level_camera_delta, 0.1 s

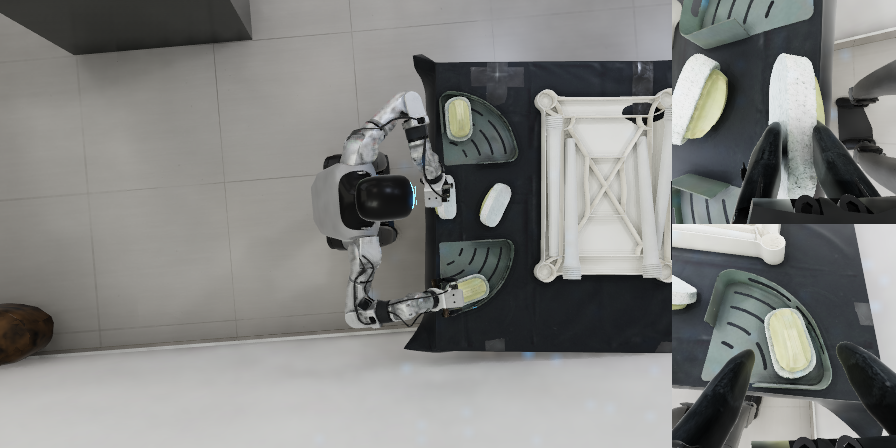R 280 1864 -247, 73 68 4, 14 -9 -99, 77. L 248 1936 45, 33 79 -52, -94 34 -8, 23. Camera 1987, -4 100 -2, 100 4 0

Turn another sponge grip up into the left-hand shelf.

R500500500500500500501 L504484501500497500477
